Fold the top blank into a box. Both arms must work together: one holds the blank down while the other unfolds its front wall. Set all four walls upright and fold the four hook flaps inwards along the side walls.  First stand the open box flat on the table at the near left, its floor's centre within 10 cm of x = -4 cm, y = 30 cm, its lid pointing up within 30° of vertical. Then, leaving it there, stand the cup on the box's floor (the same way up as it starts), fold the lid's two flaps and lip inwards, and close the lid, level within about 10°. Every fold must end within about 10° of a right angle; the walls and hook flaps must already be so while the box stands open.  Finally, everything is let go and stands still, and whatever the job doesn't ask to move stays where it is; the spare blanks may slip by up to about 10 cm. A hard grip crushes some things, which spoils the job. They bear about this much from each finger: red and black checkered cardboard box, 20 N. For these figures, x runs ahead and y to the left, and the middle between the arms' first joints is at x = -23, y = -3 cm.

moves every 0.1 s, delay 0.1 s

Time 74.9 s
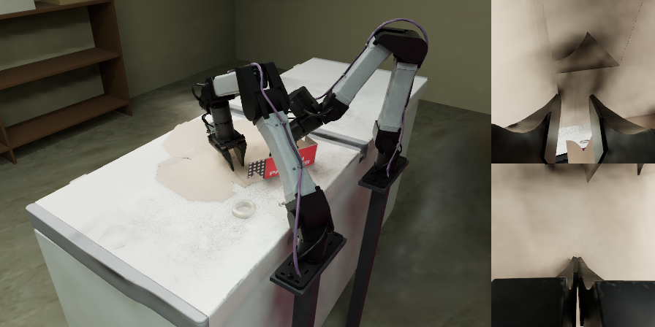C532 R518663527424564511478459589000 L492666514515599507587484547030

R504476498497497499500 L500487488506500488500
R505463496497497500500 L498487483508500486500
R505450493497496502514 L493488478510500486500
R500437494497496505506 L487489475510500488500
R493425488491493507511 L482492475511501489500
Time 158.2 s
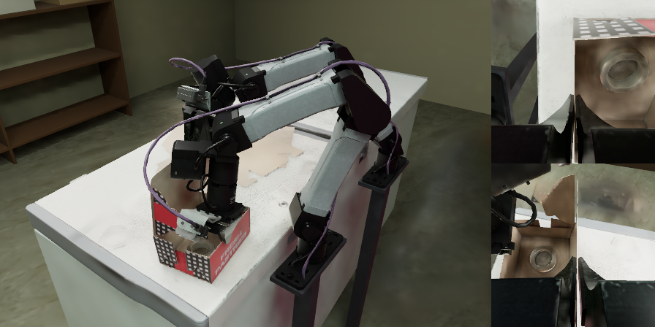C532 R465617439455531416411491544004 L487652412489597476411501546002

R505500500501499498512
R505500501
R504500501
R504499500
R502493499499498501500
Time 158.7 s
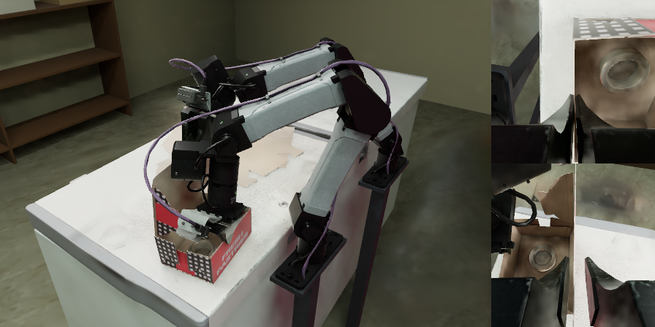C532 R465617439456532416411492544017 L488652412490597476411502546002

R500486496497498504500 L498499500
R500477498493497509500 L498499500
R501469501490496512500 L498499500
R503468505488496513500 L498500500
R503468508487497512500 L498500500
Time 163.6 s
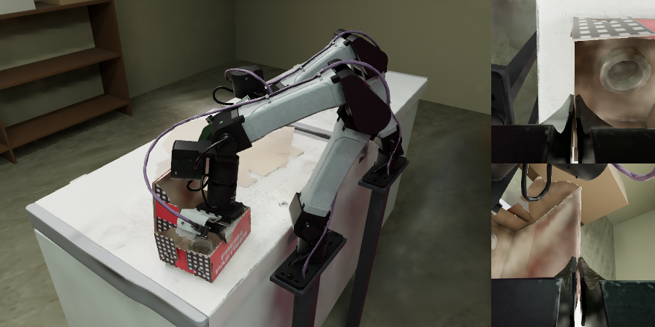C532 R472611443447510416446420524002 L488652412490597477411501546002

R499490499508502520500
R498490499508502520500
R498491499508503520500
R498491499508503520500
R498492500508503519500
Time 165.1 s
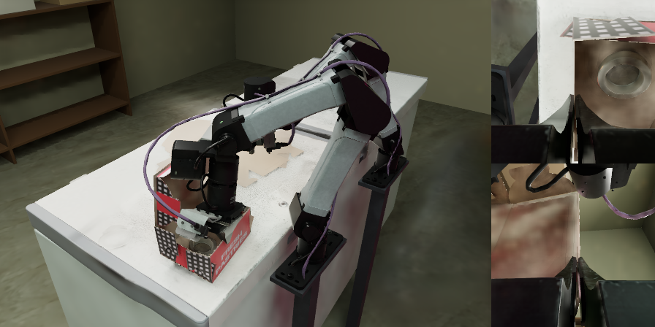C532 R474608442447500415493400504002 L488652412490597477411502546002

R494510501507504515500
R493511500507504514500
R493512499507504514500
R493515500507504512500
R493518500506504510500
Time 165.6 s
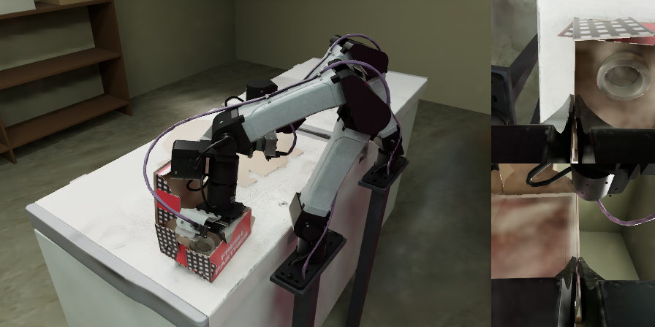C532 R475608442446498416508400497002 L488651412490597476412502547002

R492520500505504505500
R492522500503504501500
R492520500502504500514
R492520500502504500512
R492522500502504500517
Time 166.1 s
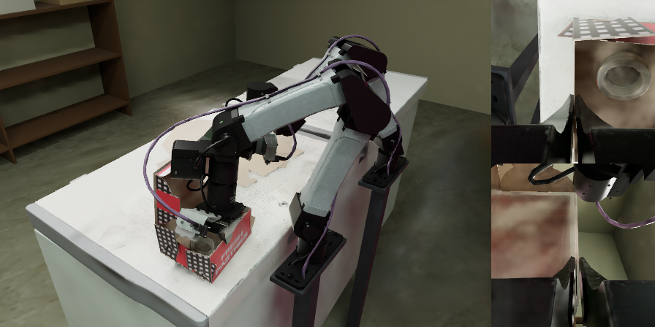C532 R475608442446496416514401495009 L488651412490597476412502547002

R492527500502504498508
R492529500502504497505
R491531500503504496500
R491531499503503495500
R491530499503503495500
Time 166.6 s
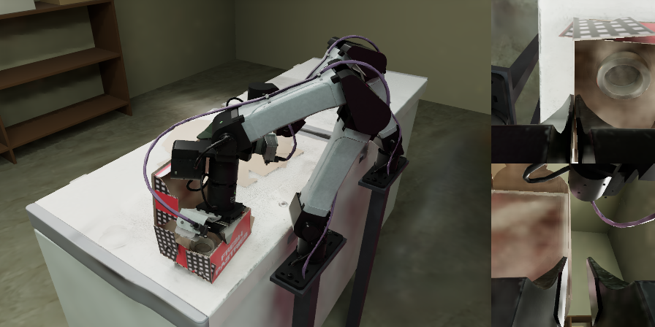C532 R475607442446494416517402496021 L488651412490596476411502546002

R492530499503503495500
R492529499503503495500
R492529499503503495500
R493525499503503496500
R495516500502502497500
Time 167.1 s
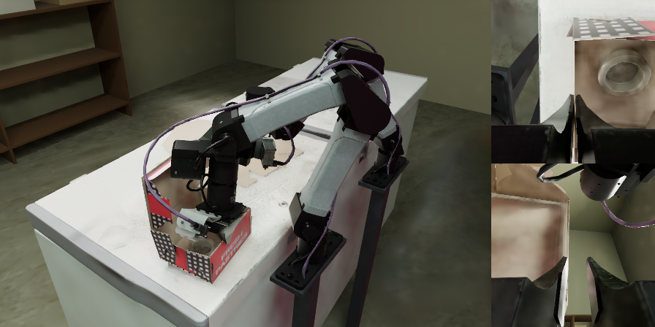C532 R473612442445497417514401494021 L488651412490596476411502546002

R498507500
R499503500
R500503499
R500503499
R500502499
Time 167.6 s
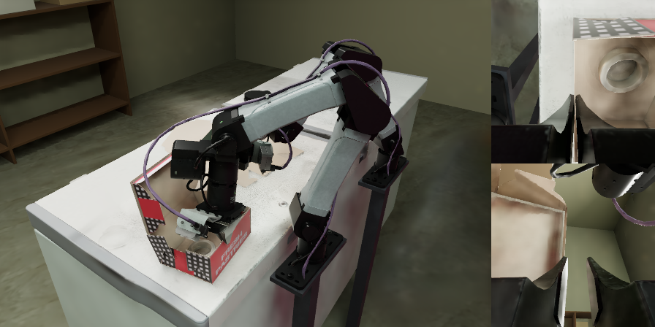C532 R472614443443498418513401493021 L488651412490596476411502546002

hold
hold
hold
hold
hold
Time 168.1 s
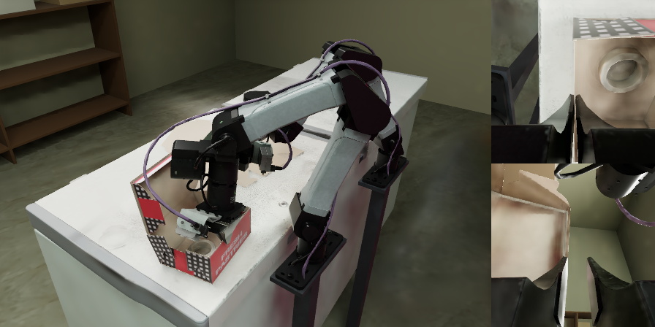C532 R472615443443500418512401492021 L488652412490597476411502546002

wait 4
R510495511499497501500
R520492523499495501500
R523500535498497493500
R521498545496501487500
R517495544491508474500
R517502539488513460500
R519505530486514453500
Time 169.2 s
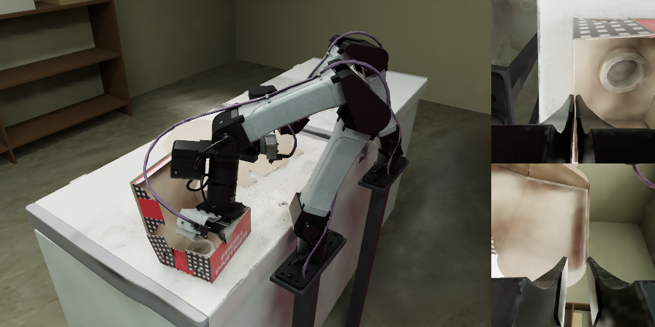C532 R477620457440508420493400495021 L488652412490597476411502546002

R519507528486516450500
R519508527485518449500
R518504526485519448500
R519499524484520448495
R521497523483521447495
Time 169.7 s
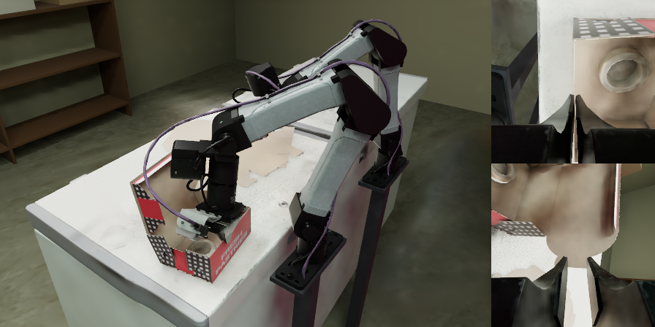C532 R482622466438535430436425519020 L488652412490597476411502546002

R524497521483521446490
R527501519483520444493
R523503518482520443493
R520510517482519441500
R504509516483515454500
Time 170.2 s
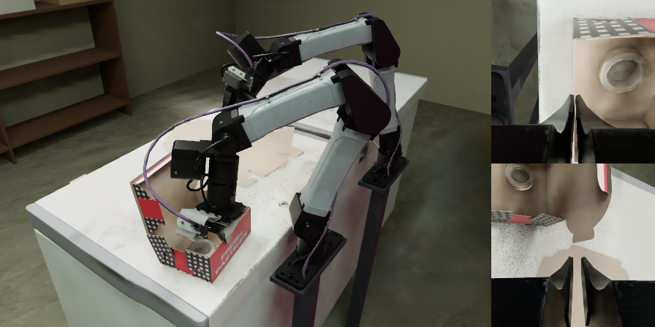C532 R482615473445553436417469546007 L488652412490597476411502546002

R489502513485511468500
R477505509489506487495
R468508505492501502495
R474529504494500502500
R473541505495500502500
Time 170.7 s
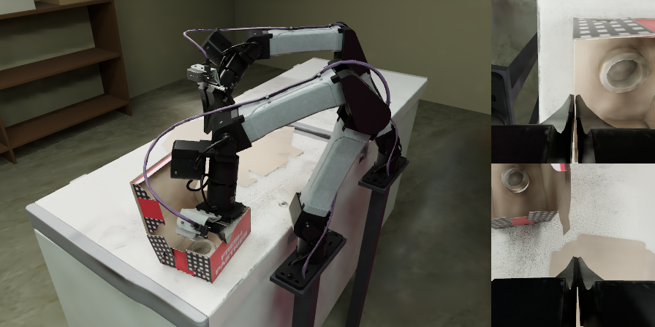C532 R472618480450559437420495559000 L488652412490597476411502546002

R479547498496502496500
R483546491496503492505
R482531479496501494500
R478516471497500498500
R481499472498498502500
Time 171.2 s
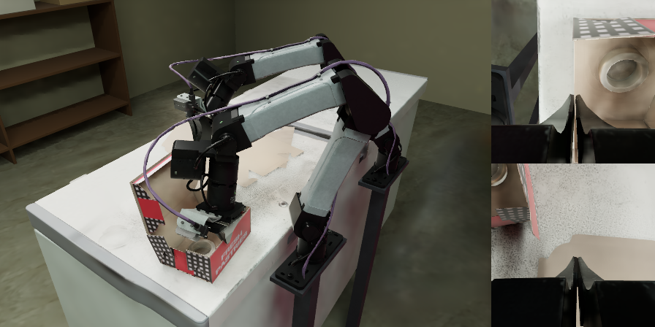C532 R465637479452562437421502562000 L488652412490597476411502546002

R489491480498497504500
R496492492498498503500
R498495497
R498496499
R498496500
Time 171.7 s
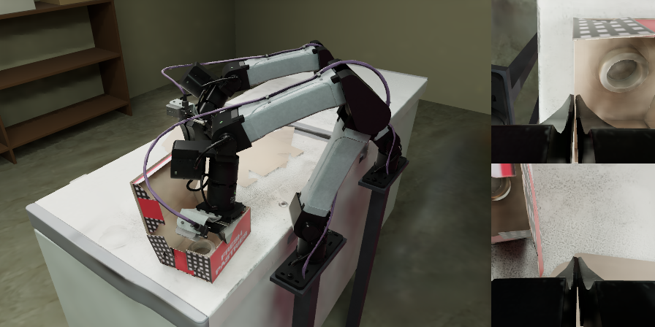C532 R461637473453561436420500559000 L488652412490597476411502546002

R498496499
R498496499
R498496499
R499497499
R499497500
R500498500
hold
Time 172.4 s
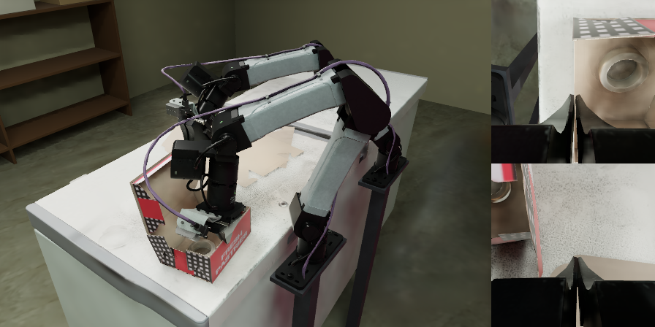C532 R461636472453559435419500559000 L488652412490597476411502546002

hold
hold
hold
R506499497
R512498495500501499500
R517498492
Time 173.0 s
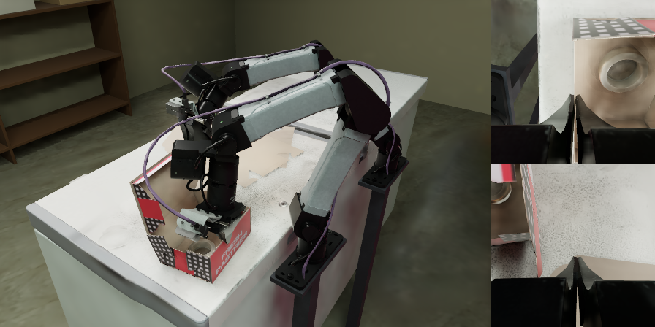C532 R461637472453559435419501559000 L488652412490597476411502546002

R521490490500502500500
R518477489500502504500
R517471486501501506500
R516473485501501507500
R516479486502501505500
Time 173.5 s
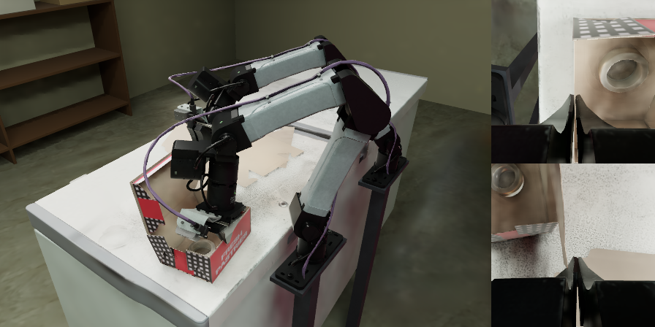C532 R468638470454560434420505560000 L488652412490597476411502546002

R516484485502501504500
R513484482502501504500
R513484480502501504500
R512483478502502504500
R509483477502502504500
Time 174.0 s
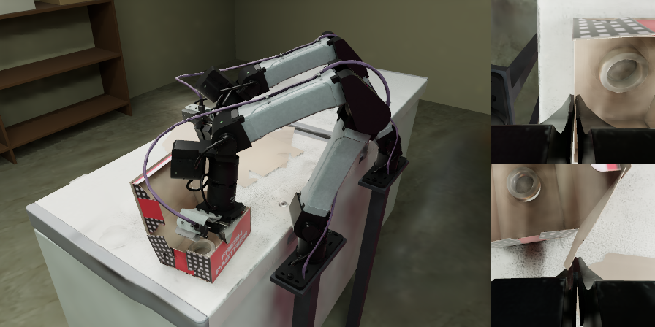C532 R473637464454560434420504559000 L488652412490597476411502546002

R506483477502502503500
R502484478502502503500
R499484479502503503500
R495483481501503504500
R492486482501502504500
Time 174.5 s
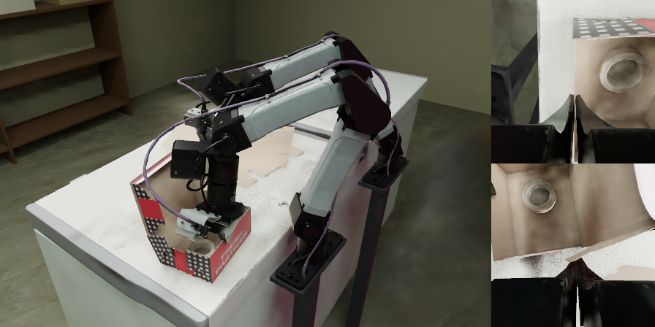C532 R475635455454560434419504559000 L488652412490597476411502546002

R493492488502502503500
R494498493502502502500
R497504497503502500500
R498507498503502499500
R498506498503502500500
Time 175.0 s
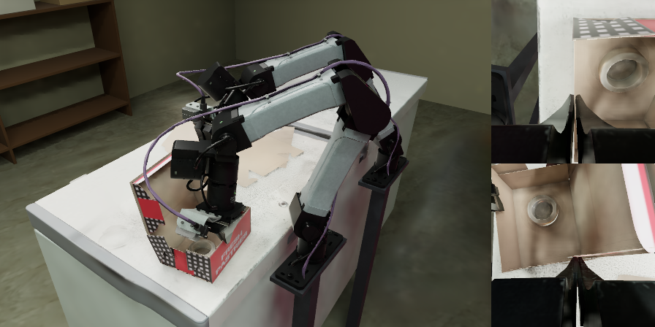C532 R474630451452557433419502559000 L488652412490597476411502546002

R498505498503502500500
R499504498
R499503499
R500501500
hold
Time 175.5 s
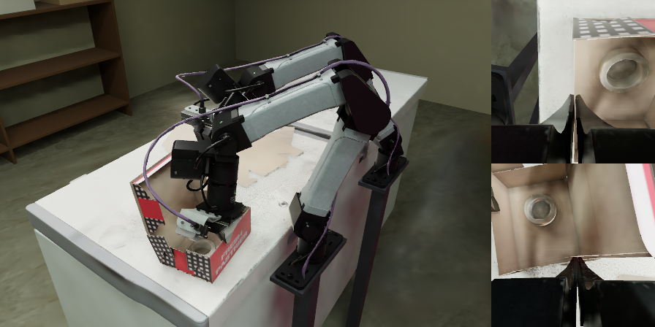C532 R473632451451559436420500561000 L488652412490597476411502546002

hold
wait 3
R506499510
R510499519
R503500526493499499500
R494496530487498500500
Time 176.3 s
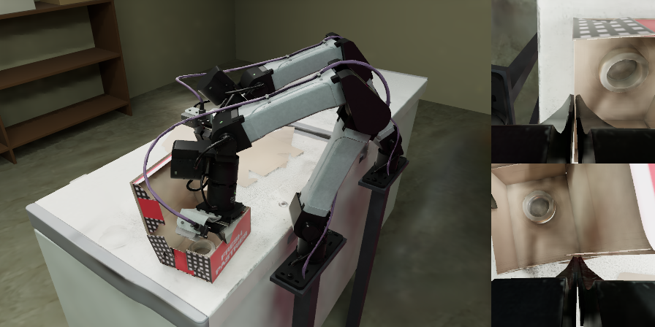C532 R474634452452561436421502561000 L488652412490597476411502546002

R478486531479498503500
R470487526475497504500
R468495519472495503500
R467500515471493502500
R479495507478493502500
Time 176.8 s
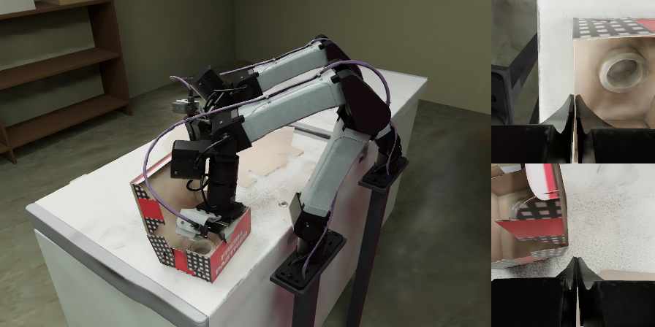C532 R464636466451545426423517561000 L488652412490597476411502546002

R490486501485494504500
R495480488491494505500
R492480480495495506500
R490486474496496505500
R491495471497496502500
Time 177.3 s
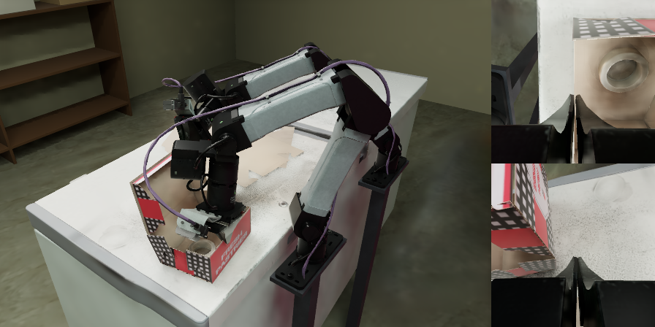C532 R458634466451533419421524557000 L488652412490597476411502546002

R495501475498497500500
R497502482
R503500490
R506499494
R510497495
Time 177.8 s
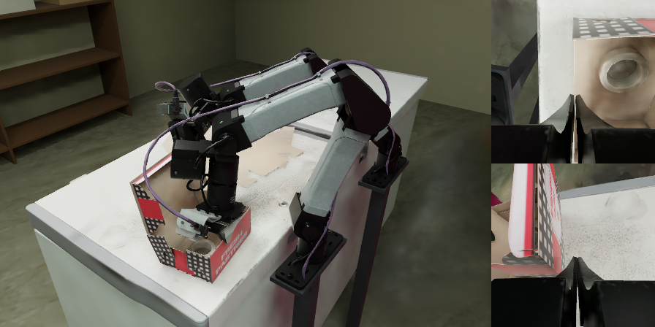C532 R457633457454531417419525554000 L488652412490597476411502546002

R514495494
R517488493
R517474492499501505500
R516465493499500508500
R516464492499500508500
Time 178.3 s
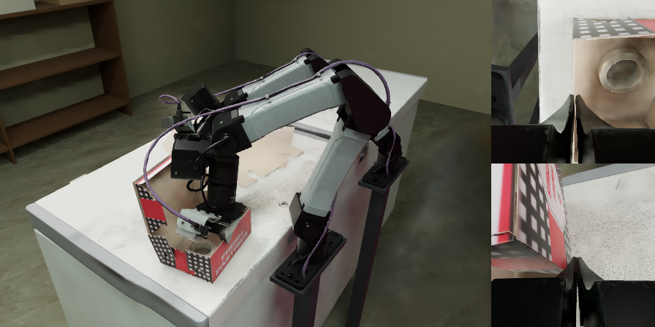C532 R462639455455535418422529555000 L488652412490597476411502546002

R515469492499499508500
R516475492499500506500
R515479493498499505500
R515480493498499505500
R514479494498499505500
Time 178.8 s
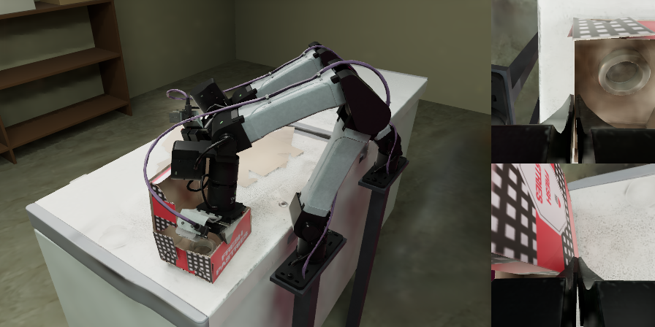C532 R466636452454534418421527555000 L488652412490597476411502546002

R514478494499500505500
R511478495499500505500
R508478497499499505500
R506478498498499505500
R506480499499499505500
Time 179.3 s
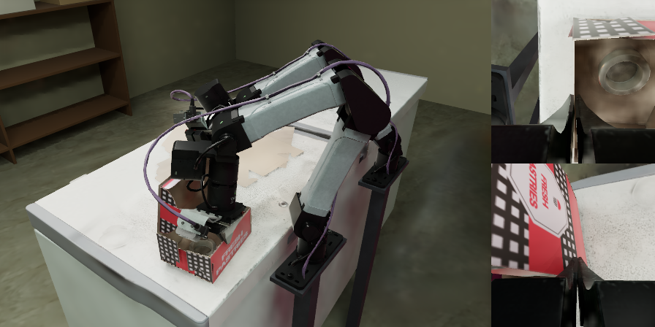C532 R468636451454534418421527555000 L488652412490597476411502546002

R506480499499499505500
R506480500499499505500
R505481499499499505500
R503486499499499504500
R502495499
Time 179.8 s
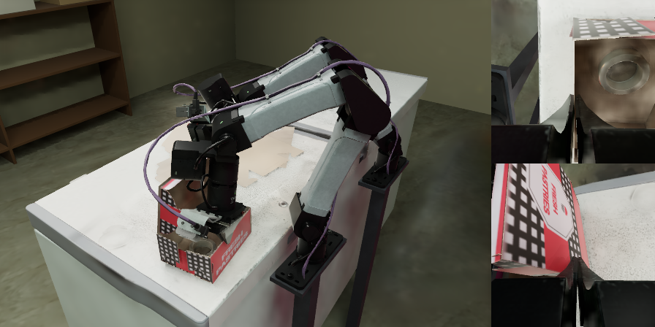C532 R469631451453532418420525555000 L488652412490597476411502546002

R501503499
R502506500
R501504499
R501504500
R501504500
R501503499
R501503500
R501503500
R500504500
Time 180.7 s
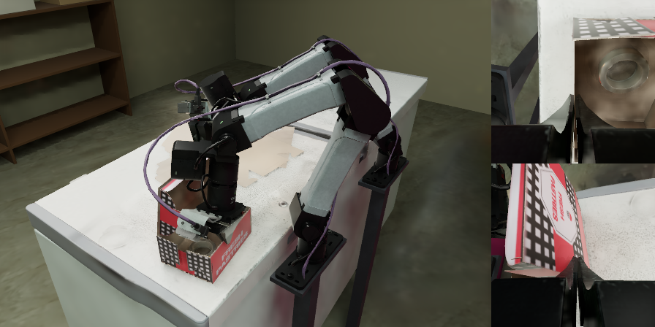C532 R470629450453531417420524554000 L488652412490597476411502546002

R500503500
R500503500
R496503506 L500499500500500501514
R492503511 L499500500500500501510
R497502522 L499500500500500501519
R503500532 L499499500500500501511
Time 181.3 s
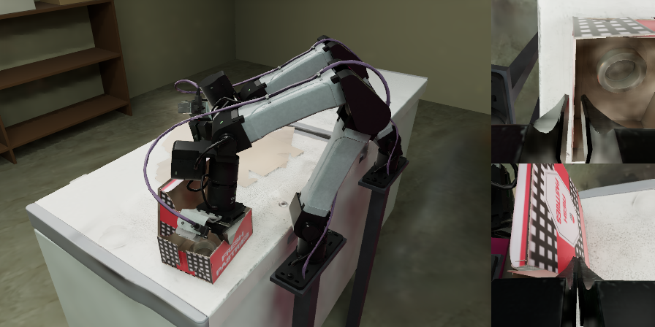C532 R470629450454530416419524553000 L488652412490597476411502546014

R510499540503501500514 L501487499500500500507
R519496542506500500508 L503474498
R531485534513498502519 L499462498498508503500
R538475527518495504512 L497457498497516506500
R545475524523494504527 L493456498494529511495
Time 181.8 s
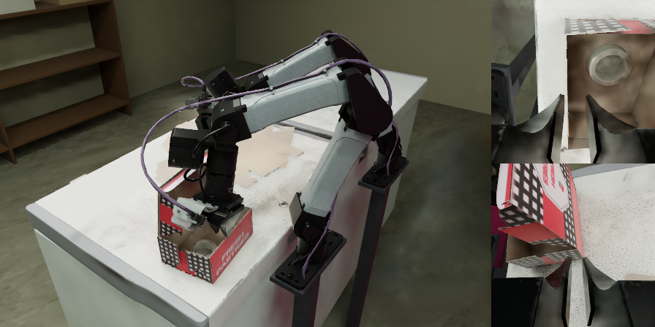C532 R476630463456536418419523554017 L485644412484596476413498548023

R547483526526494502518 L489456498493538516495
R534495522521497500511 L483455499492545519490
R520501517515499499500 L477454500491549522492
R508502512509501499500 L468452501491551525492
R503499510506501500500 L463450502491552528500
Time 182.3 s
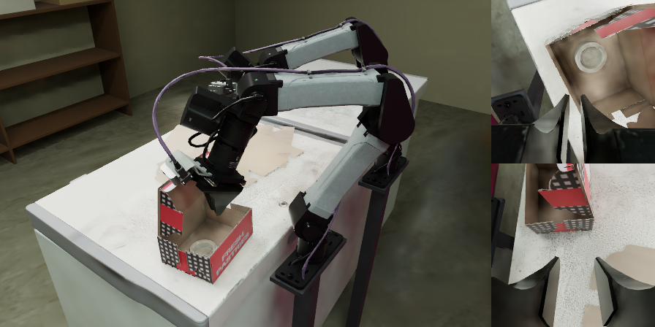C532 R488624468460551424415510551039 L481628410456588482443488581011

R500495508505501501500 L460448505491553529500
R499493507504501502500 L459447508491554531500
R498492505503501502500 L457455515491551530495
R499494503 L455464520492547529495
R500495502 L452478527493541525500
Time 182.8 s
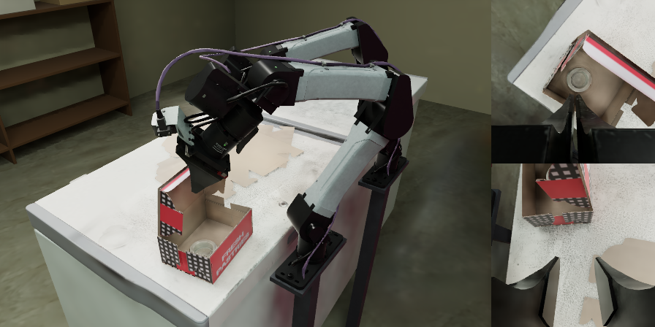C532 R489625469460555426415508552039 L471613410430571509498486599001

R500496501 L450484530494535524500
R499495500 L449489531495531522500
R499495499 L451493533496528521500
R499497499 L464496523497520517500
L476496514499513513500
